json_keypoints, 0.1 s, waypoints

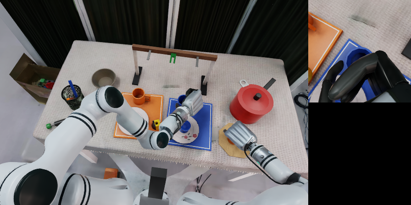R 315 -301 16, 0 0 -100, 69 72 0, 48, tips -25 95 122, -41 134 137, -37 79 86, -44 88 62, -63 86 55. L 433 -71 70, 40 30 -87, 56 -83 -3, 67, tips 8 84 127, 25 139 144, 24 83 82, 40 84 70, 57 81 61. Camera 5 1 834, 47 7 -88, 15 -99 0
{"right": {"points": [314.8, -301.2, 136.2, 291.2, -325.7, 16.1, 338.3, -276.3, 16.2], "thumb": [-24.9, 94.7, 122.0], "index": [-40.6, 133.8, 137.1], "middle": [-36.9, 78.9, 86.1], "ring": [-44.2, 87.6, 62.0], "little": [-63.3, 85.8, 54.8]}, "left": {"points": [384.8, -107.0, 173.6, 457.2, -107.1, 68.5, 408.5, -35.2, 70.8], "thumb": [7.8, 84.2, 127.5], "index": [24.6, 139.2, 144.4], "middle": [24.2, 83.2, 81.7], "ring": [39.9, 83.9, 69.9], "little": [57.1, 81.4, 60.8]}}

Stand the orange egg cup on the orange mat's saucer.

{"right": {"points": [314.3, -300.4, 147.6, 307.7, -307.7, 27.6, 321.5, -293.2, 27.6], "thumb": [-25.0, 94.7, 122.0]}, "left": {"points": [384.2, -106.4, 174.4, 459.0, -110.0, 69.5, 405.8, -32.7, 70.9], "thumb": [7.7, 84.8, 126.9], "index": [24.7, 138.1, 144.4], "middle": [24.1, 83.2, 81.6]}}
